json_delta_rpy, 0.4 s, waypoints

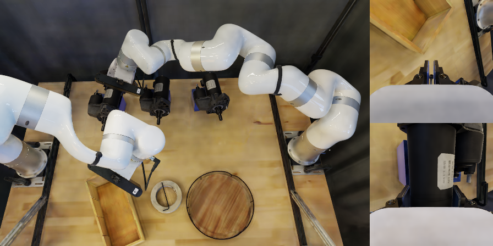R 278 216 98, -9 48 -87, 15 87 47, 63. L -43 165 145, 12 51 -85, 44 74 50, 7. Camera -324 -67 998, 43 -1 -90, -4 -100 -1

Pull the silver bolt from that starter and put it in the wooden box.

{"right": {"position": {"x": 2.2, "y": -1.0, "z": -0.1}, "rotation": {"roll": -0.1, "pitch": -0.1, "yaw": -0.2}, "grip": 0.24}, "left": {"position": {"x": -74.4, "y": 36.8, "z": 8.6}, "rotation": {"roll": 5.9, "pitch": 9.3, "yaw": -27.2}, "grip": 0.00}}
